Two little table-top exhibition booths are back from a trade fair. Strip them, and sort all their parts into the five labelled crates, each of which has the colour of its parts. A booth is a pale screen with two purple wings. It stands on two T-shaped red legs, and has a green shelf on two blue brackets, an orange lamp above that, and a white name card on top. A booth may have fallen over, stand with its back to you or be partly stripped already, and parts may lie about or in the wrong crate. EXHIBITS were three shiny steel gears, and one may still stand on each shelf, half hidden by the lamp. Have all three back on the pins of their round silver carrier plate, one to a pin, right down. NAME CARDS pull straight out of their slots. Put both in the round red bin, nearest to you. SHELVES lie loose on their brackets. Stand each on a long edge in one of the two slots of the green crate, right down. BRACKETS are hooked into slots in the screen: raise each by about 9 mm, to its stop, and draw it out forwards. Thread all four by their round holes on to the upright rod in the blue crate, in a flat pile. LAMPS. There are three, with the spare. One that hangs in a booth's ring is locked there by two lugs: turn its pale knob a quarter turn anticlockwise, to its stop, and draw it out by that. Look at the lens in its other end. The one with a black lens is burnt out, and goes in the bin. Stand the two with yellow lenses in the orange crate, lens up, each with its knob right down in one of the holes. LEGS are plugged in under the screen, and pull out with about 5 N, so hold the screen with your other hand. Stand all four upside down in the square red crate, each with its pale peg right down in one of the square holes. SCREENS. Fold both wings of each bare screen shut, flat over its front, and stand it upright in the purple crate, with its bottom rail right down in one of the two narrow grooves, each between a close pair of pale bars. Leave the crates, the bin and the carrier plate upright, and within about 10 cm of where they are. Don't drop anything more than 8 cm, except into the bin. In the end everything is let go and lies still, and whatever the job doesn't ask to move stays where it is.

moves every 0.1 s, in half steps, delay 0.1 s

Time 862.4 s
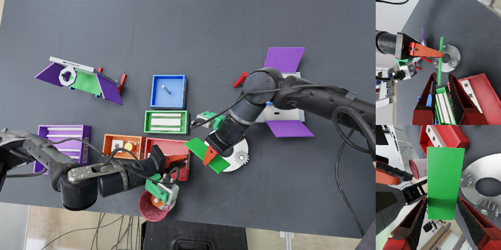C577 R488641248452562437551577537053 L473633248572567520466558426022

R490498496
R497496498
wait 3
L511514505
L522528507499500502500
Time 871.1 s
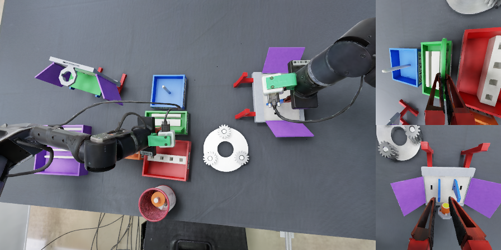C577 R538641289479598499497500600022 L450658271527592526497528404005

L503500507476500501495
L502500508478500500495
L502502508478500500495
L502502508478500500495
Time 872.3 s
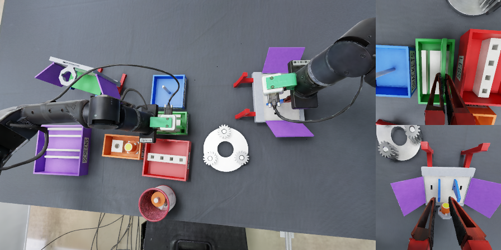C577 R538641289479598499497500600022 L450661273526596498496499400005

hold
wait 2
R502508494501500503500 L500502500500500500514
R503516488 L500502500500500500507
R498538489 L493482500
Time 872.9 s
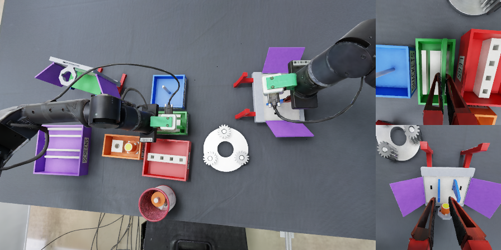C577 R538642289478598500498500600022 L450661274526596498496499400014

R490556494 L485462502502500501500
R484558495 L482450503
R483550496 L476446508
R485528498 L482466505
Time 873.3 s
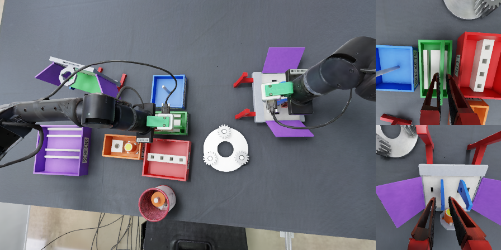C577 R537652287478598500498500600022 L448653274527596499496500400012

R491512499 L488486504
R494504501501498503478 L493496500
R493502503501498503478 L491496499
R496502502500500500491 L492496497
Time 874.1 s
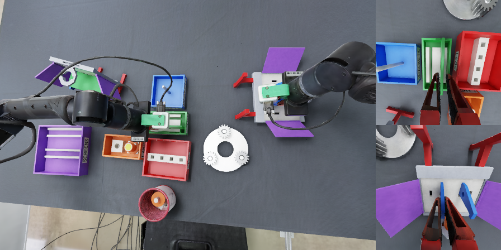C577 R537653288477597500498499600006 L447652274526596499496500400012

R513504499
R517504499
R520506498
R515504498
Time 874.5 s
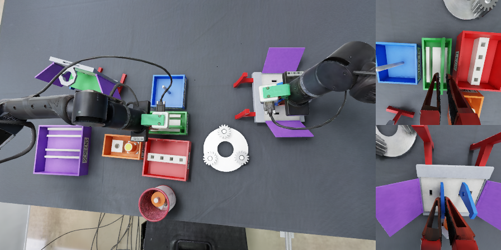C577 R537653288477597500496500600006 L447652274526597499496500400012

R511504498
R510504499
R510504499
R508504498
R508504498
R506502499
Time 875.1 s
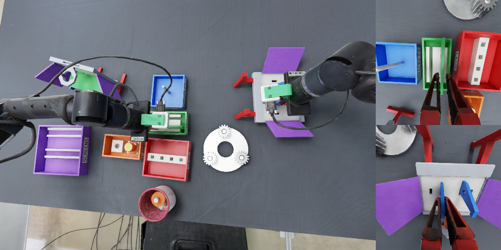C577 R538654288477597500497499600006 L447652274526597499496500400012

hold
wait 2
R502498501
R503494502
R503486502
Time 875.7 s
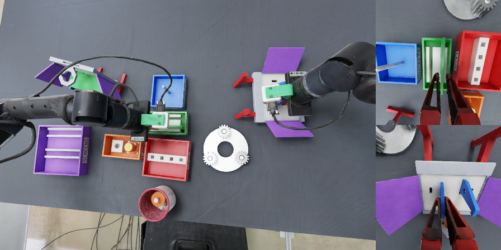C577 R539654288477597500497499600006 L447652274526597499496500400012

R503478502
R506472502
R508468503
R505474503
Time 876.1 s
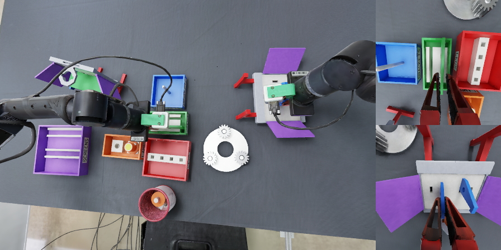C577 R540652287478597499498500600006 L447652274526597499496500400012

R502482504
R500488504
R500488504
R500488504
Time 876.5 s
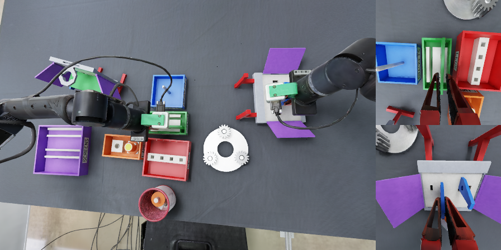C577 R540651287478597499498500600006 L447652274526597499496500400012

R498492503
R496496502
R497498501
hold
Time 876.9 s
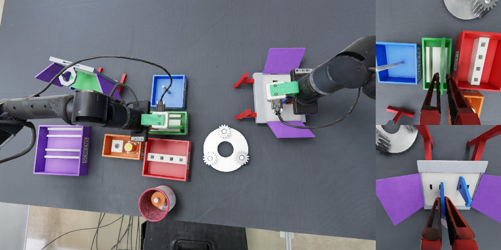C577 R541650288478597500498500600006 L447652274526597499496500400012

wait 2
R492478502495502504495 L516480508509488487537
R486458503493506507495 L533462516518478476537
R444456510478522519495 L548438526531468463523
R404464513463538529495 L557426529536460454505
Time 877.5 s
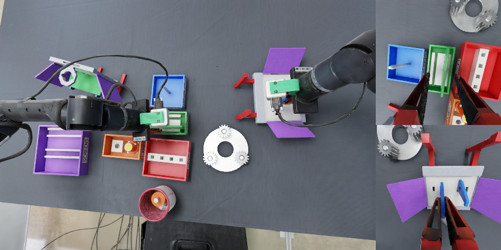C577 R537644286470595493506509599006 L453646277539591516515511402048

R372478515454538532495 L565420525537462450500
R358486511450536534495 L570422523537462450500
R356488510447536535495 L562458518526476467500
R360490508445536534495 L555496514515488481500
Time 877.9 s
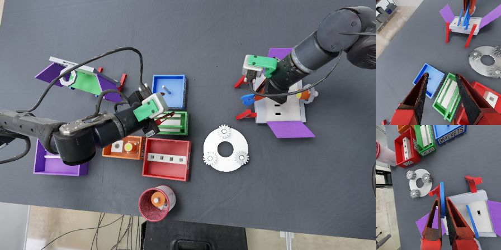C577 R509637289440575474529551581006 L466630286556565551547525415048

R361492506443534530495 L536506506505494489500
R362494505444534528495 L515508498
R385496502454526523495 L508504495
R408500499464518520495 L507502497
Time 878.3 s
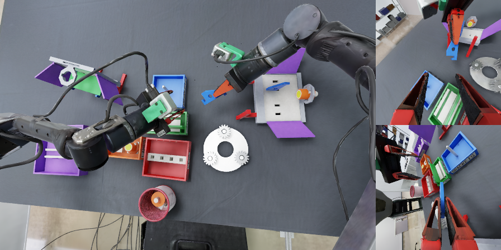C577 R488634290422554467532579553006 L468631286557563553549525417048

R450506501479508510495 L508502495
R479510499493502503495 L505502496
R494506498 L504502498
R498504499
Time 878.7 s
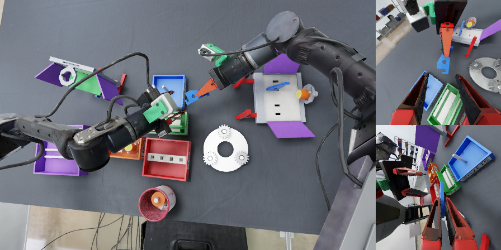C577 R482634290419547466530584545006 L469631286557563552549525416048

R497504501
R497504501
R498504499
hold
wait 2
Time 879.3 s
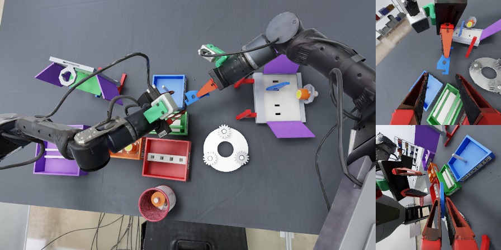C577 R482635290419547466530584544006 L469631286557563552549525416048

hold
L510512506502504501500
L521524511502506504500
L528532515
L533532519502504501500
L525526516
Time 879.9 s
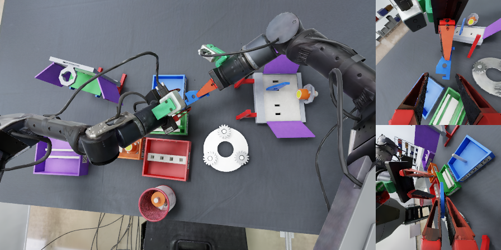C577 R482635290419547466530584544006 L474636290558563552547527416048

L519520512
L511510505
L504502500
L501498498500500500460
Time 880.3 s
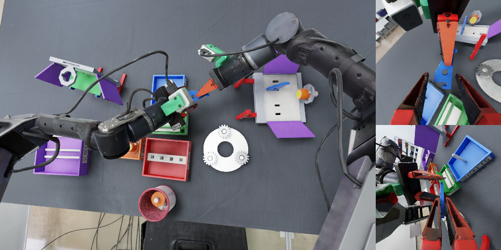C577 R482635290419547466530584544006 L476639291558563552547527416048

L500498500500500500460
L500498500500502500465
L501498498500502500469
L500498500500500500469
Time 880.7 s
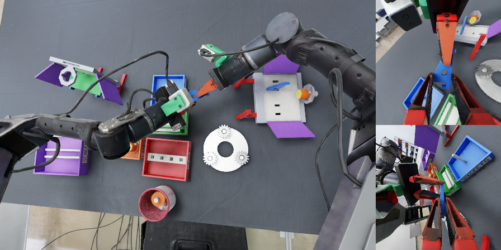C577 R482635290419547466530584544006 L476639291558563552547526416031

L500498500500500500469
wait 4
R500500500500500500516
R500500500500500500516
R500500500500500500512
hold
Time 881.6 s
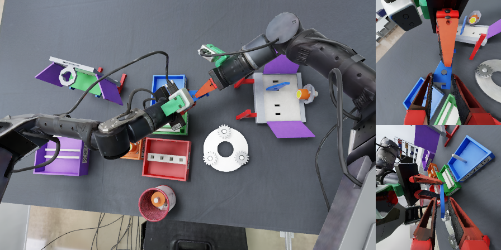C577 R482635290419547466530584544020 L476639291558563552547526416031

hold
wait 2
R520486510
R540474519
R550468525 L474504512488492507490
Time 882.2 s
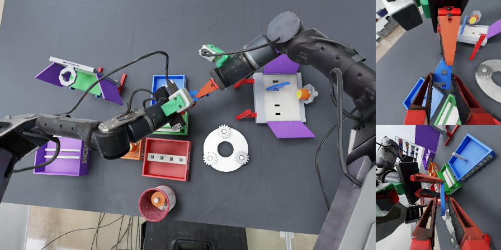C577 R485633290419546464530585543020 L476639291558563552547526416031

R551466528 L444506524475484513490
R533478519 L415500543464476520490
R512490510 L392498557457470527490
R505496503 L400496557460470526490
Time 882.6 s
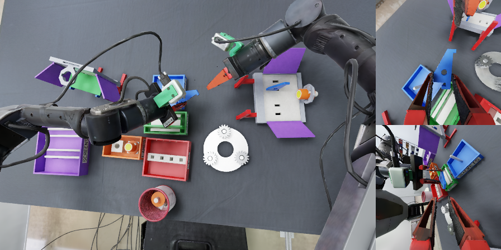C577 R490630294419547465530585543020 L460642295539585535557508418031

R503496502 L414496550465474521490
R506496502 L442504532474482514490
R506496502 L461512525481486512490
R503496502 L484520514490492505490
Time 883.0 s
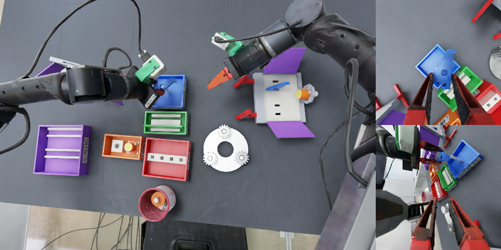C577 R490629294419547465530585544020 L449644301527593524566500425031

L499522509
L506520502
L506520499
L506514499
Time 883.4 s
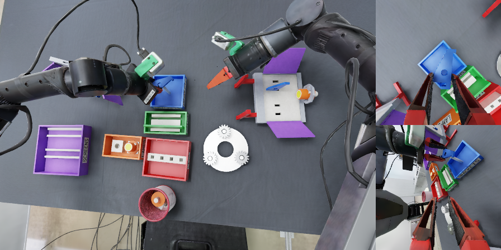C577 R491629294419547465530585544020 L449647302526594523567500426031

L504512500
L504506500
L503504499
hold
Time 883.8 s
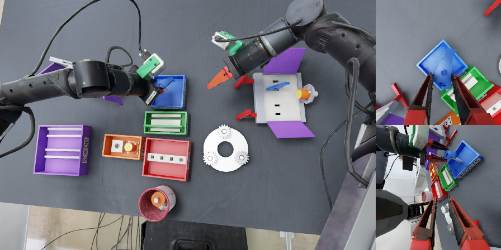C577 R491629294419547465530585544020 L449648302526594523567500426031

hold
L504504500
L503508502
L503510502
L503508502
L502506501
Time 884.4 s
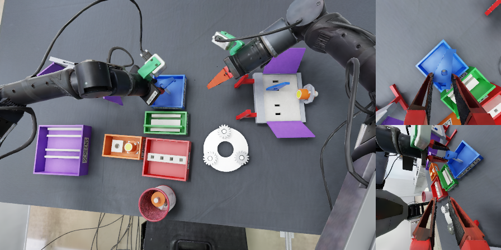C577 R491629294419547465530585544020 L449650303526594523567500426031

L502504501
L500508500
L500510500
L501514498
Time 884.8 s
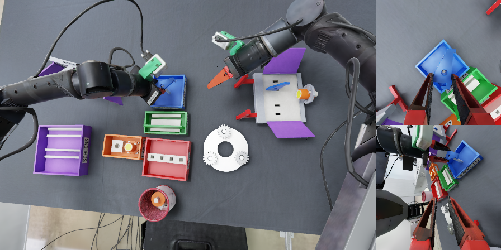C577 R491629294419547465530585544020 L449651303526594523567500426031

L502512501
L502510501
L502508501
L502510501
